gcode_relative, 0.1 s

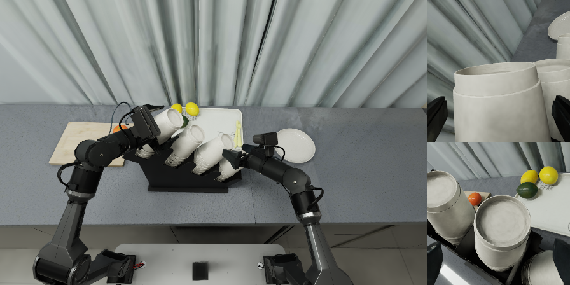R 299 -112 278, 64 67 -37, 50 -73 -46, 91. L 330 98 369, 71 -61 -35, -68 -46 -58, 89. Camera -82 -27 883, 56 -2 -83, 1 -100 3

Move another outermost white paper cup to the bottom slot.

T1 G91 G1 X0.0 Y0.0 Z0.0 A0.0 B0.0 C0.0 S91.7
T2 G91 G1 X0.0 Y0.0 Z0.0 A0.0 B0.0 C0.0 S89.9
